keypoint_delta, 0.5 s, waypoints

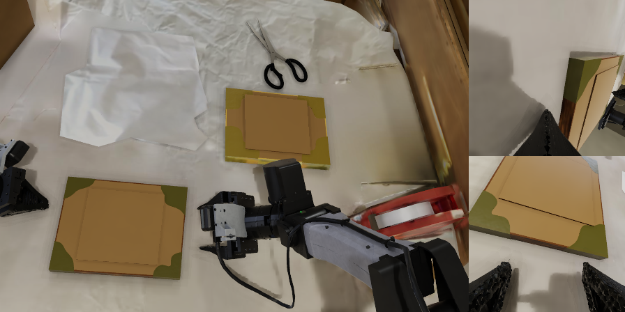R 77 822 260, -78 62 7, -11 -25 96, 71. L -222 846 299, 72 69 8, 69 -72 5, 0. Camera 857, 14 89 44, 99 -16 0

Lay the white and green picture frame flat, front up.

R490517505493478478503520475 L503502498501500494501500494
